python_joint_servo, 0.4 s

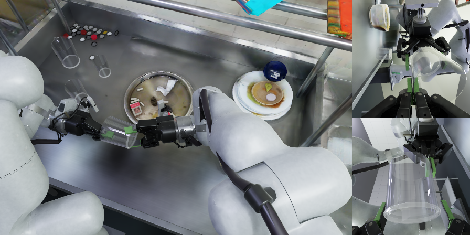R joints 54 34 -17 -113 103 88 -54, 328 279 226, -48 88 0, 0 0 -100, 88. L joints 40 30 6 -128 -48 69 76, 334 354 188, 0 -100 5, 1 5 100, 4. Camera 1 -10 974, 51 18 -84, 33 -94 0
right.servo_j([0.936, 0.597, -0.305, -1.967, 1.806, 1.529, -0.935])
right.gripper.move(0.088)
left.servo_j([0.692, 0.519, 0.111, -2.233, -0.835, 1.206, 1.328])
left.gripper.move(0.004)

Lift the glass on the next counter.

right.servo_j([0.938, 0.589, -0.305, -1.976, 1.814, 1.536, -0.935])
left.servo_j([0.692, 0.519, 0.111, -2.233, -0.835, 1.206, 1.331])
left.gripper.move(0.000)
